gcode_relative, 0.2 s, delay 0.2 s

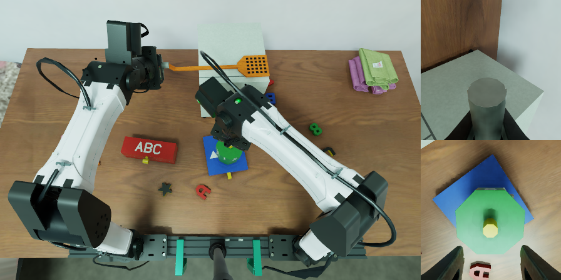R 298 -40 183, 18 -10 -98, -43 -90 1, 42. L 483 171 258, 68 -20 -71, 73 4 68, 17. Camera 67 33 794, 34 -1 -94, 0 -100 1

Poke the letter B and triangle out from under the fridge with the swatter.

T1 G91 G1 X0.0 Y0.0 Z0.0 A0.0 B0.0 C0.0 S41.7
T2 G91 G1 X0.0 Y0.0 Z0.0 A0.0 B0.0 C0.0 S2.9
